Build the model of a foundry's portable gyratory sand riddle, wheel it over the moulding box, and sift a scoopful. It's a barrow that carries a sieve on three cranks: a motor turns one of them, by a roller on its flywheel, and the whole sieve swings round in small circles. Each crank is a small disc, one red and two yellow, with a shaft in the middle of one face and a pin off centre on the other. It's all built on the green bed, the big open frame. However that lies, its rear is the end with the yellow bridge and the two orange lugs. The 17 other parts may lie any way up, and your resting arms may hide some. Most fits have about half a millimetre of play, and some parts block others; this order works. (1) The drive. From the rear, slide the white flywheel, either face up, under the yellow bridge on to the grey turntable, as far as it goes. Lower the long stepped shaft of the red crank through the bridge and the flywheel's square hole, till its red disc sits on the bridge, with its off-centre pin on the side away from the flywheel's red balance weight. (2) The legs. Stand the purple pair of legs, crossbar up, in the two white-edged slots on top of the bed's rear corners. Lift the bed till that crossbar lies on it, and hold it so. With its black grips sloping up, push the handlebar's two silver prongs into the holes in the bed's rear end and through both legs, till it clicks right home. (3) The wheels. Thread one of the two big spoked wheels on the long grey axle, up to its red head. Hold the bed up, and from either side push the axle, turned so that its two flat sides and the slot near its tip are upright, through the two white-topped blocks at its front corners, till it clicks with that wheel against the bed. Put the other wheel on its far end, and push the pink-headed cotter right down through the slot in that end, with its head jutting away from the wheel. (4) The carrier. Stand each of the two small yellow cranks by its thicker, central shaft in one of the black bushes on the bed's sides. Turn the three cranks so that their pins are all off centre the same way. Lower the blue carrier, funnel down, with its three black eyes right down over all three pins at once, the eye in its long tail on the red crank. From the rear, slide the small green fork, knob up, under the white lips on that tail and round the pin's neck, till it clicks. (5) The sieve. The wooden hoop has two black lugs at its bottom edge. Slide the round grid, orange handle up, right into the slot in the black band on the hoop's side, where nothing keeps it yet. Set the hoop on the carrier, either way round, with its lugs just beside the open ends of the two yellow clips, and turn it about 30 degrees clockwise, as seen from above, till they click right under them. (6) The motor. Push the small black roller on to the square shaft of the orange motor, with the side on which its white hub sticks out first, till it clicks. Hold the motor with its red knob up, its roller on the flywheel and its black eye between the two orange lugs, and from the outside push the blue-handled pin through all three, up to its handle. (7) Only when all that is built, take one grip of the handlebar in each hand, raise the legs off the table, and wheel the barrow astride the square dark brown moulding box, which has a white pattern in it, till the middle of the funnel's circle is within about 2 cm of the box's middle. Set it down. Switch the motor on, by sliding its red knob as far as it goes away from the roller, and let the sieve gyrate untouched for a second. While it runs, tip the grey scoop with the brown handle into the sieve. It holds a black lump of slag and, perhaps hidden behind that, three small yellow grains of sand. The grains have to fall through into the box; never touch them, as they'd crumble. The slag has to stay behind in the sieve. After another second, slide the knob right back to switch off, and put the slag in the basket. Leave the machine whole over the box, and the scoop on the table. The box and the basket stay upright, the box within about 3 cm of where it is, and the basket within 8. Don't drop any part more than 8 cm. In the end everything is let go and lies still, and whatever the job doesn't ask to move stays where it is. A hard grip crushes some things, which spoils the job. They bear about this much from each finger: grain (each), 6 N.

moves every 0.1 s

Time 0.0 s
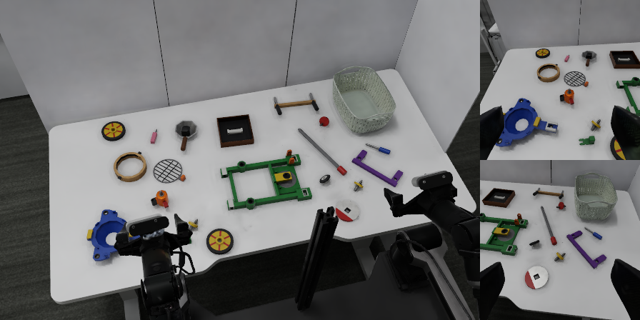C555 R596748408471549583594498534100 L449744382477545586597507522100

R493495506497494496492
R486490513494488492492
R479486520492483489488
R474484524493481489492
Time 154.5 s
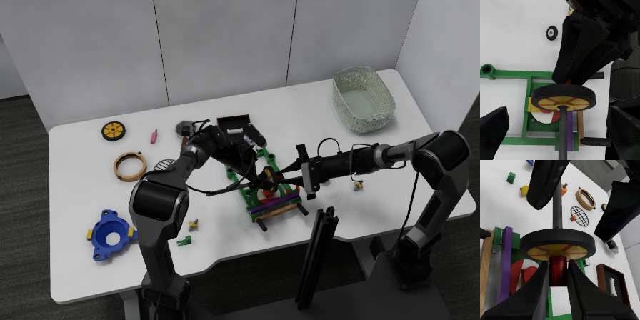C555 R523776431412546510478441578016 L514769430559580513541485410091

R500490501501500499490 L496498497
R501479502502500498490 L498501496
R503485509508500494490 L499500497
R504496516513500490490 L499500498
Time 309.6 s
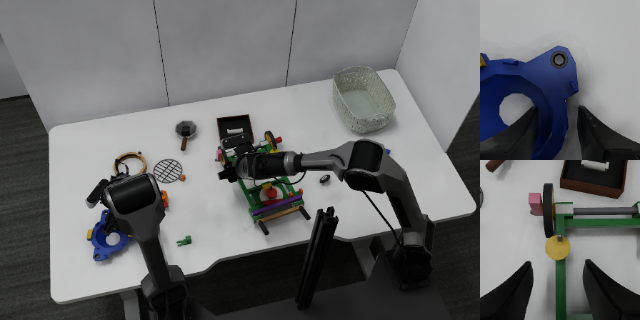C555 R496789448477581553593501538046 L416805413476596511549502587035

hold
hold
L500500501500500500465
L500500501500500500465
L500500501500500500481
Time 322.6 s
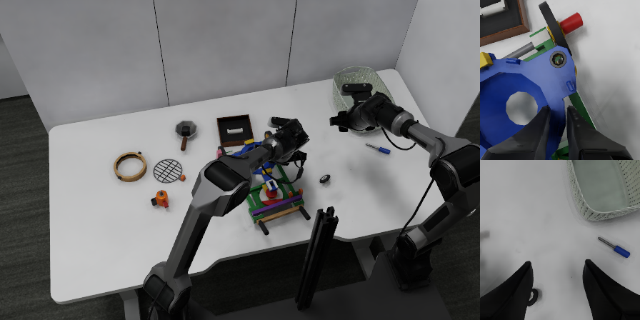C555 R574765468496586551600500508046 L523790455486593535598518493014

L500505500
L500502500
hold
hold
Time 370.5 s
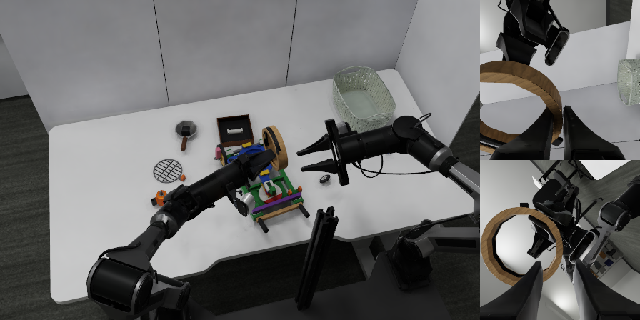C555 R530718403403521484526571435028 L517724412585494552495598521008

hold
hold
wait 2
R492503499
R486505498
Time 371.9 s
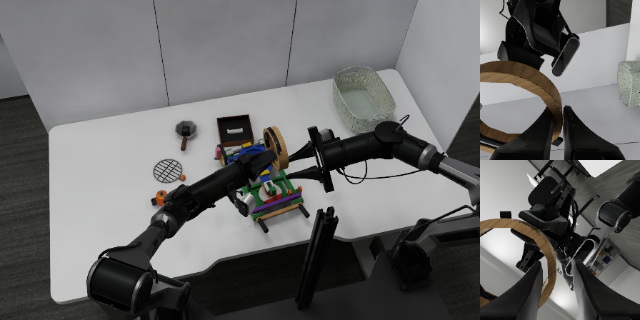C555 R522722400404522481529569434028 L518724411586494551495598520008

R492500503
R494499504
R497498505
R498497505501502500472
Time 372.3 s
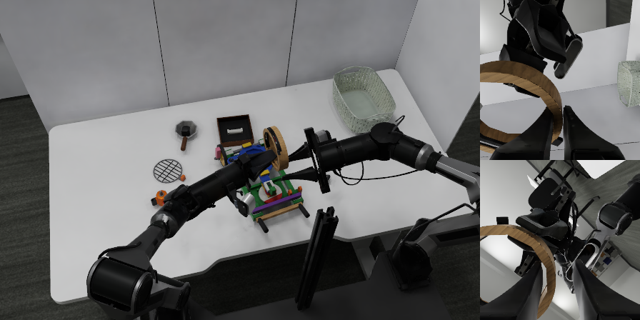C555 R520723401404522483528569433021 L518724411586494551495598520008

R499497504501502501472
R499498502500501500487 L499499501
R500500501499501500491 L499498502
R500500501499501499492 L499498501
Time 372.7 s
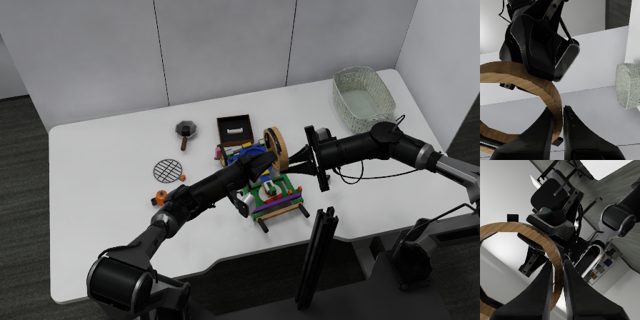C555 R520722401404521484527571435009 L518725411586494551496598519008

R500500501499501499492 L499498501
L499499501
hold
hold
hold
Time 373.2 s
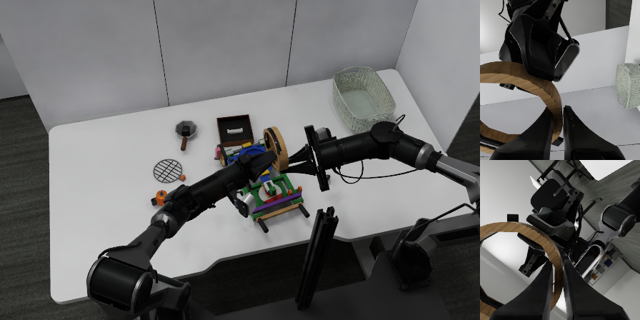C555 R520722402404522484527571435009 L518725411586494551496598518008

hold
hold
L500499500502500500519
L500499500501500500519
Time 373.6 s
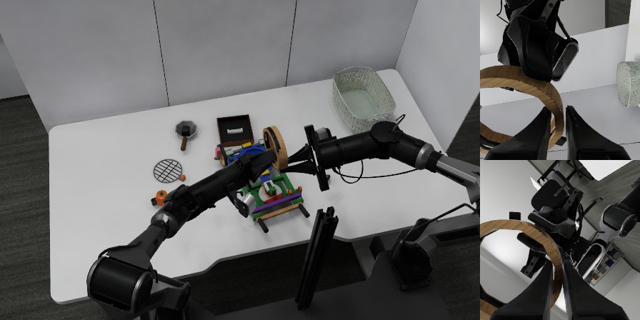C555 R520722402404522484527568432008 L518724411586494551494597522018

L500499499500500499513
R500500499504499501493 L500500500496500498500
R500500500504499501493 L500501500496500498500
R500500500504499501493 L500502500496500498500
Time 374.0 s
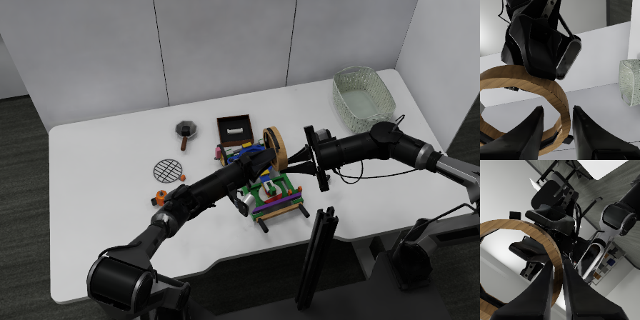C555 R520723402404522484527568432008 L518724411586493551494597523025

hold
L492502496
L487503492
L486504490
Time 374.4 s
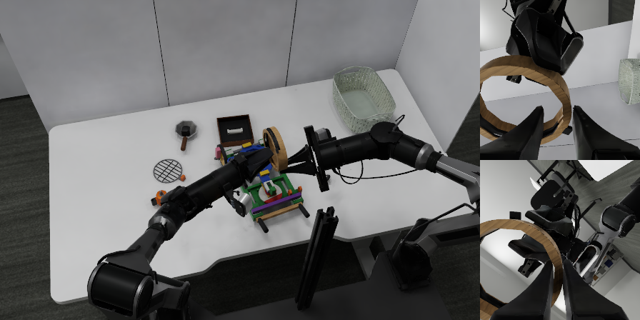C555 R520723402404522484527570434008 L515723411585492552496598520025

L492505490
L494505491
L494505492
L493505492
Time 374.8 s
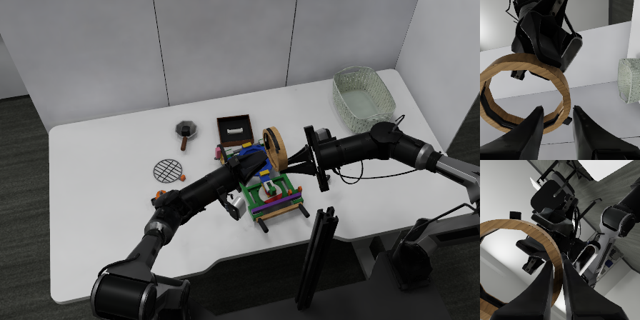C555 R520723402404522484527570434008 L512723409585492552497598520025

L493505491
L494505491
L494505492
L496505493
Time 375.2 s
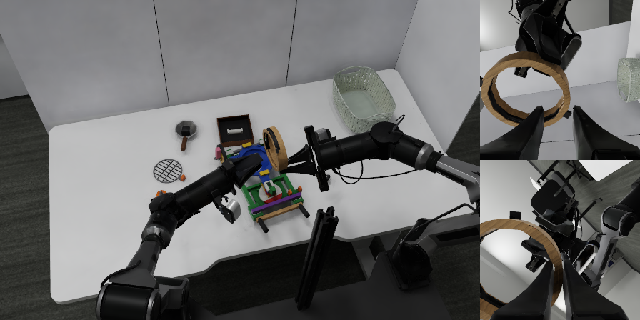C555 R520723402404522484527570434008 L509723407585492552497598521025

L499505495
L500505496
L501505497
L501505497
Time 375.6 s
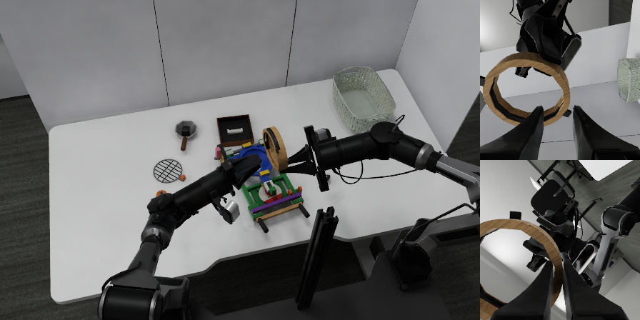C555 R520723402404522484527570434008 L509724407585492552497598520025

L501505497
L501504497
L501502498
hold
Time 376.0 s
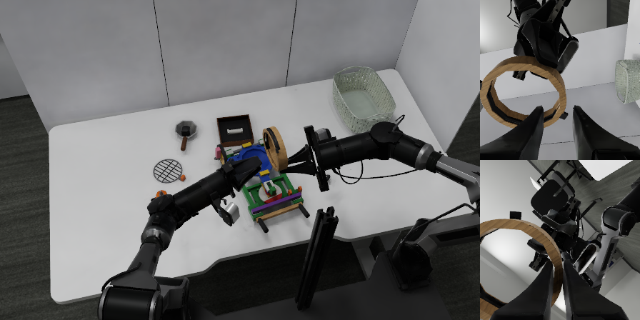C555 R520723402404522484527570434008 L509725406586493551496598520025

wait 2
R502509511505498494493 L493511508499493504500
R504517522511497488493 L486522515497486507500
R506523530515496484493 L479531522494481510500
R507524534518495482493 L476534525493479511500
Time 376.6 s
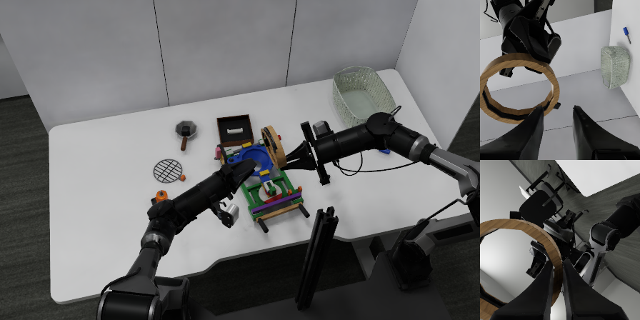C555 R521728408408535483538572442008 L505732410579502562486598516025

R507525534518495481493 L475534525491480512505
R508525535518495481493 L475535525491481513505
R506517524513497487493 L482524518493487509500
R506516525513497487493 L483524517493487509500
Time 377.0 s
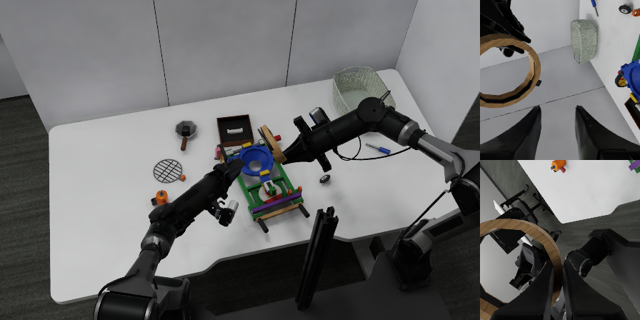C555 R522735417416552485553572455008 L499740416566515573473596505030

R506518529515497486493 L481528519491486511500
R507522536517497483493 L477533522489485514500
R509524538518497482493 L476536524487484515500
R509524539519496482493 L476533524487485515500
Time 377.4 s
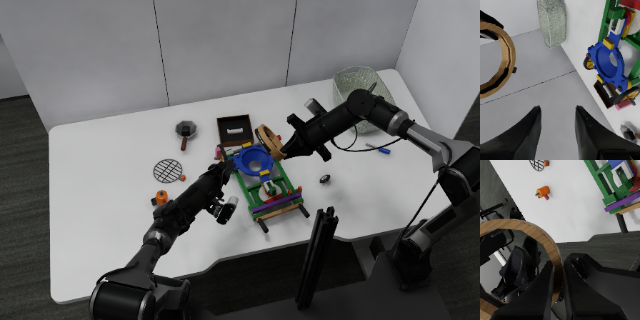C555 R524744427428569491568567471008 L492751422550534580459590488030

R509524539519496482493 L477532523487486516500
R509523539519496482493 L477530522487487516505
R508522539520495481493 L478530521487488516505
R507521539520495482493 L478530521486488517500
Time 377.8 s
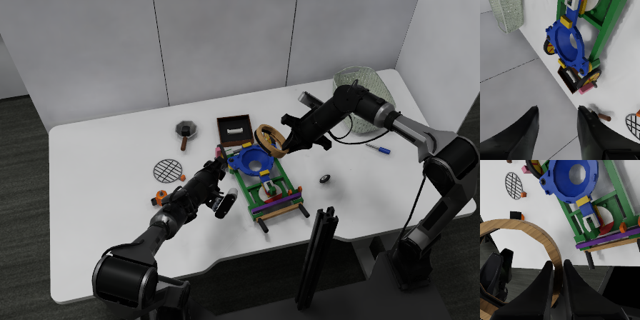C555 R527752436443582499581557485008 L486761428533551579449580470034

R507521540520496482493 L479529520486488517500
R507520541521496483493 L479528519485489517500
R506519543522496483493 L479528517485490517500
R505518544522496484493 L480528516484490517500
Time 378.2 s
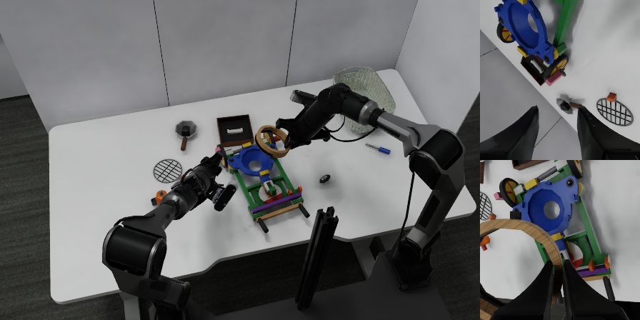C555 R530761447461592511592539500008 L479771434513568572440564452034

R504517544522496484493 L480528516484490516500
R503516544522496484493 L480528515484490517500
R503515544522496484493 L481528514484490517500
R503514544522495485493 L481527514484490516500
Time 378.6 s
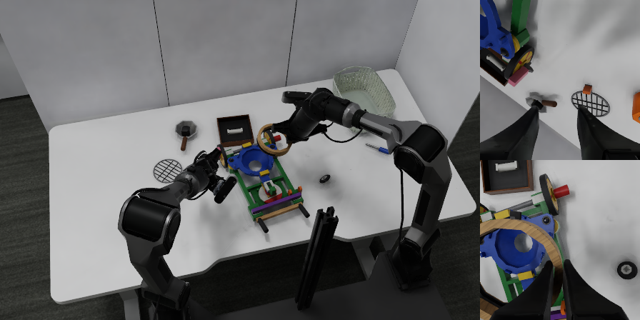C555 R533770458480594527598517511008 L473780439493580560436542436034

R502513543521495486493 L481526513484490516500
R499505533516496491493 L487518508489493511500
R497497521511498496493 L488516507489493510500
R495492513508498500493 L488516507489493510500
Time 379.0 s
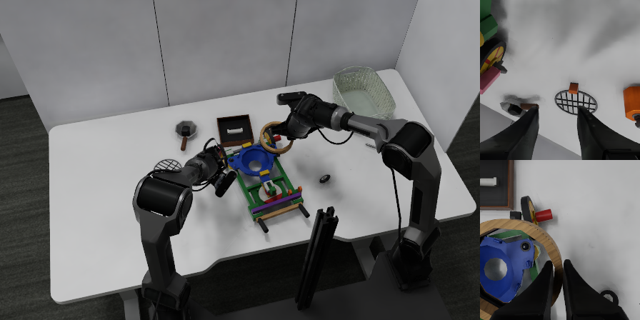C555 R535776467493592539599500517008 L468788444476585546439524425034

R494490510506499502493 L488517508489493510500
R493490508505499503493 L491512504492496508500
R494491508505499503493 L491509502493496507500
R494491508505499503493 L492508502494496506500
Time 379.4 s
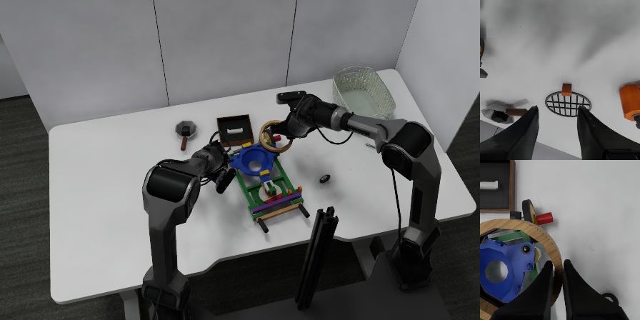C555 R534776468492591541598501517008 L466792446467586538441513420034

R495492507504499502493 L492508503494496506500
R497494504 L492508502494496505500
R498496502 L492507502494496505500
L493507502494496505500
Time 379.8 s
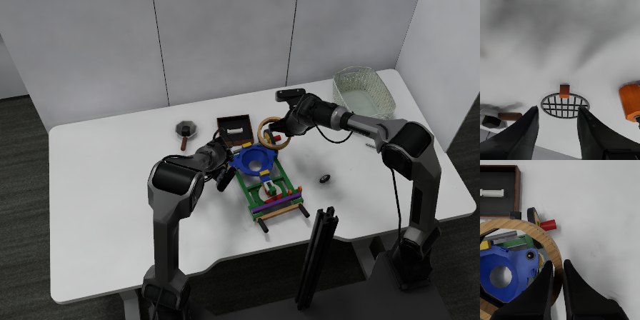C555 R533774469491590544598501518008 L464794448463587533443507418034

L493507502494496505500
L493505500495497504500
L495503499496498503500
L496501498497499502500
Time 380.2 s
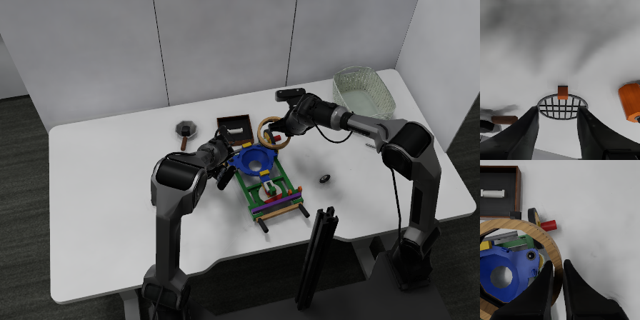C555 R533774469491589544598501518008 L463796449460587529445503417034

L497501498
L497501498
L497501498
L497500498
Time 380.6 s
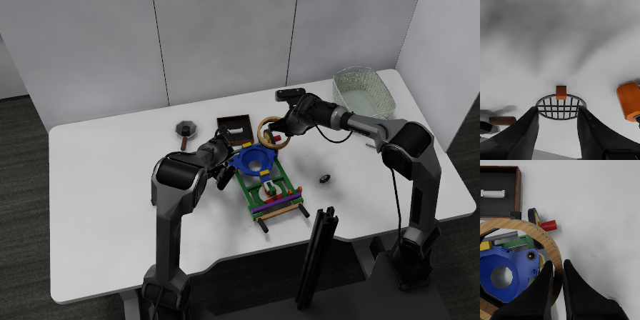C555 R533774469491589544598501518008 L463796448459587528445501416034

L498500499
hold
hold
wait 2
L495509502
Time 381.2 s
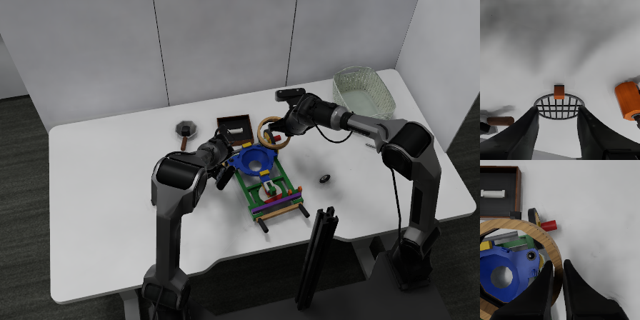C555 R533774469491589544598501518008 L462796448458587527446500416034

L491519505500499500500
L489524507
L490524509
L493519508
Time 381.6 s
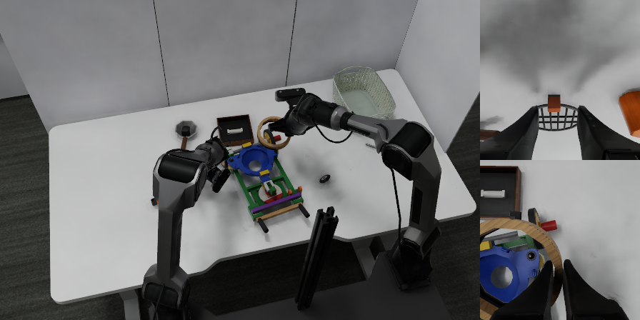C555 R533774469491589544598501518008 L458803449457587525448499415034

L495514506
L496510505
L498508503
L499506502
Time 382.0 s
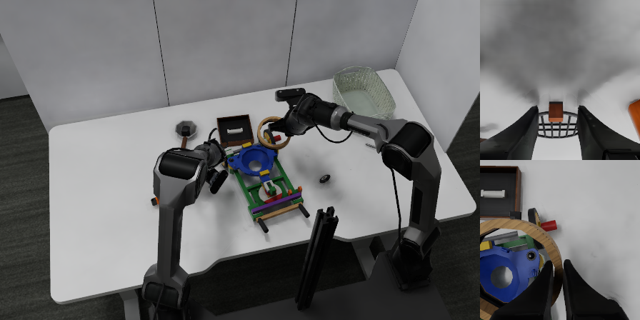C555 R533774469491589544598501518008 L457807451458587525447499415034

L500503502
L501502501
L501502501
L501502501
L501502501
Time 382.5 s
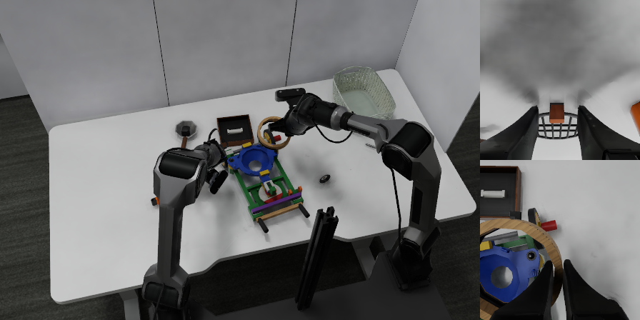C555 R533774469491589544598501518008 L457807451458587526447500415034

hold
hold
hold
hold
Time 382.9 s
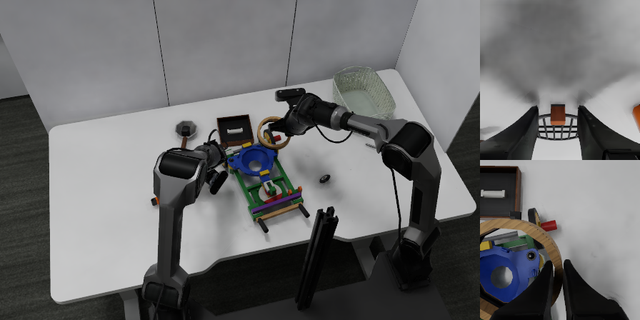C555 R533774469491589544598501518008 L457807451458587527446500416034

hold
hold
L500500500500499500465
L500500500500499500465
L500500500500499500481
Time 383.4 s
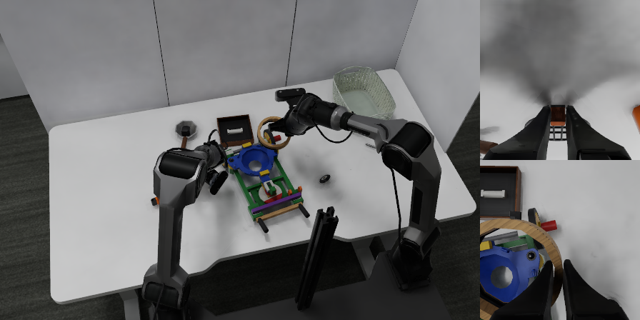C555 R533774469491589544598501518008 L457807451458587527447500415013

L500499500500500500488
L500499500500500500488
L500499500500500500488
L500491500
L500482500
L500474500
L500469500
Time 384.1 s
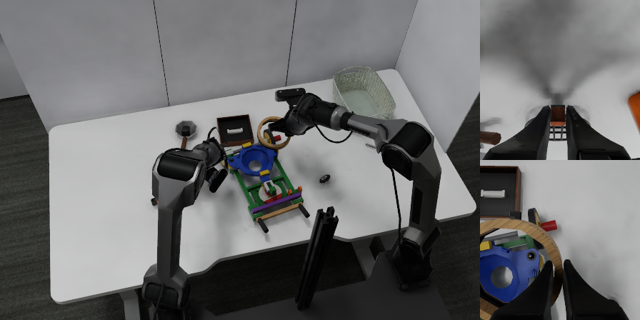C555 R533774469491589544598501518008 L457804451458587526446500416013

L500477501
L500487500
L500493500
L500495500
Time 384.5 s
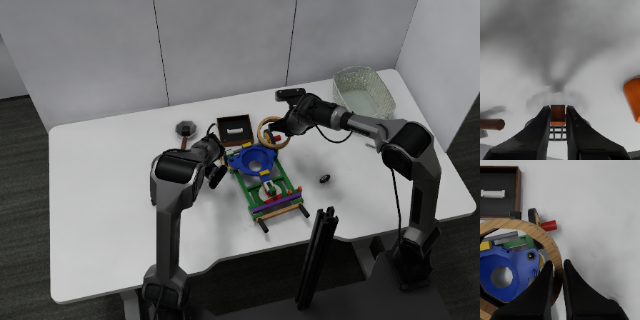C555 R533774469491589544598501518008 L457800451458587527446500416013

L500495500
L500494500
L500495501
L500497501
hold
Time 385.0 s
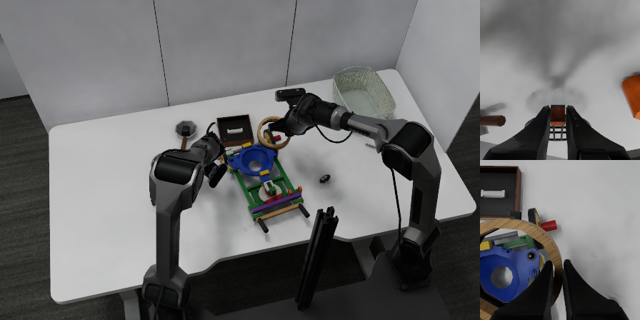C555 R533774469491589544598501518008 L457799451458587527447500415013

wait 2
R500508500 L500485500
R500516500 L500470500
R500523500 L500459500
R500522499 L500469499
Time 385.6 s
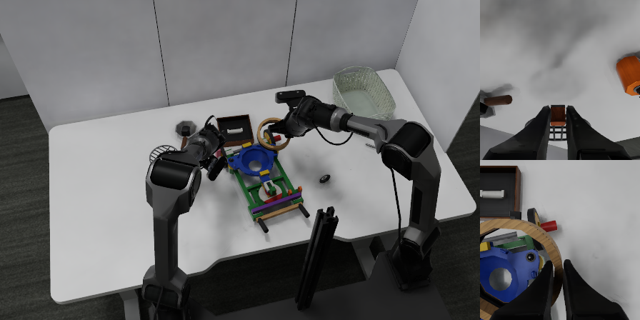C555 R533776469490589544598502518008 L457791452458587527447501415013

R500517499 L500473498
R500511499 L500475498
R500508499 L500478499500498499490
R500508499 L501482500500497498490
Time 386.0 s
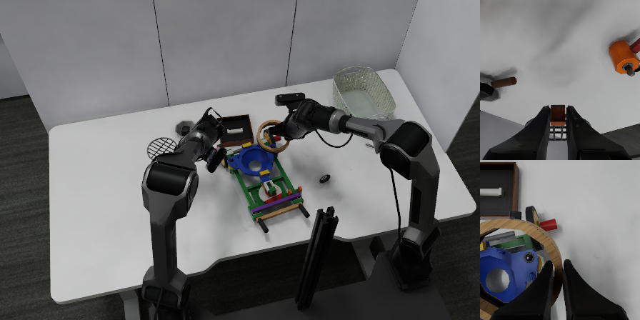C555 R533778469490589544598502518008 L457781452458587527448501415013

R501507499 L502487500501494497490
R501505499 L502490500502493496490
R500502500 L502490500503491495490
L503491501504489494490
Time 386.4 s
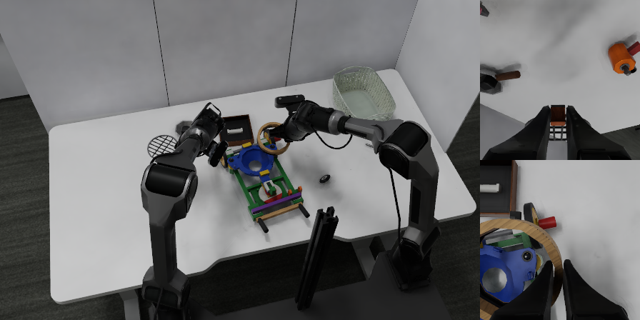C555 R533780469491589544598501518008 L458777452460588525454505411013

L503491502505486492490
L504492502506484491490
L504493502506482490490
L505493502506480490490
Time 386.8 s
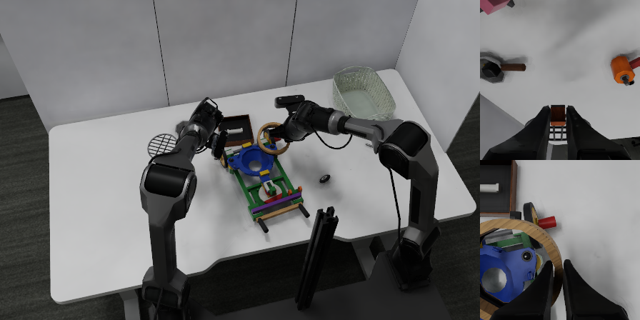C555 R533780469491589544598501518008 L459774453464590524471514405013

L505494502507479489490
L505496502507478488490
L505497502506478488490
L506497502506477488490
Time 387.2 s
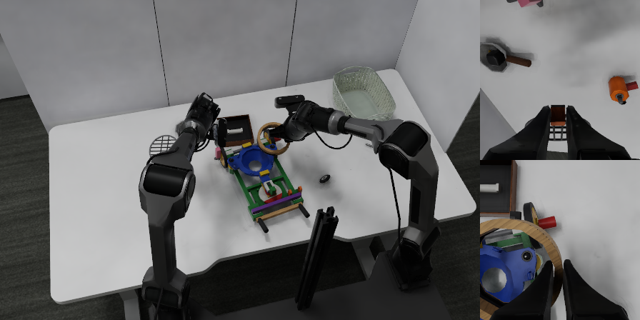C555 R533780469491589544598501518008 L461772453470593523496523403013

L506498503506477488490
L506499503506477488490
L506500503506477488490
L506501503505477488490
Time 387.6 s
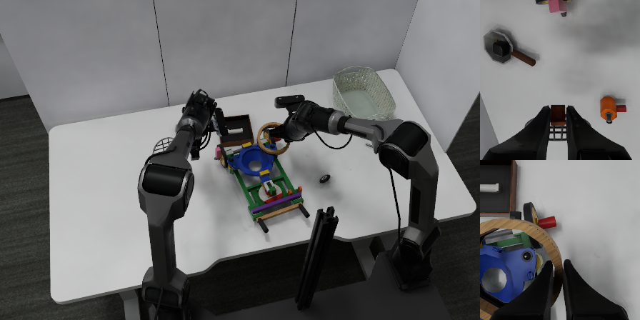C555 R533780469491589544598501518008 L463771454476594522524528407013

L506502503505477488490
L506502504505477488490
L506502504505477488490
L506502504505477488490
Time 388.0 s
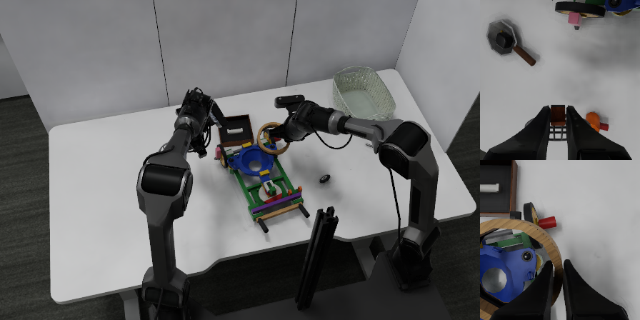C555 R533780469491589544598501518008 L464771454482596522549528418013

L506502504504477488490
L507502506505477488490
L507501507504477488490
L507502507504476488490
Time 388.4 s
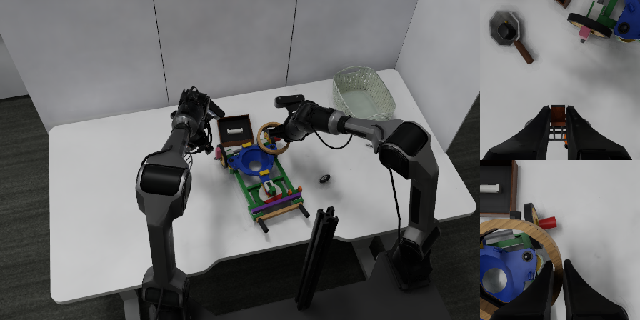C555 R533780469491589544598501518008 L465771454488597521569523431013

L507502508504476488490
L507503507503476488490
L507503508503477488490
L507503508503477487490
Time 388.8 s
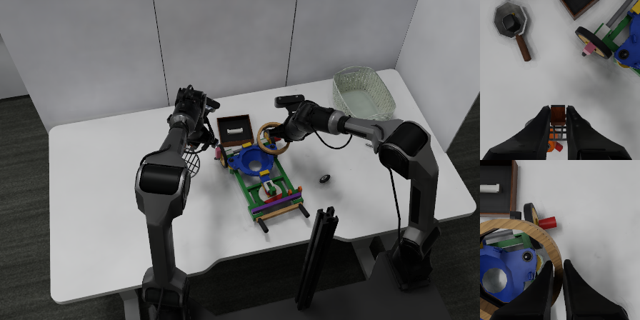C555 R533780469491589544598501518008 L467770455494598521587515452013

L507503508502476487490
L507503509502476488490
L507503509501476488490
L507503508501476488490
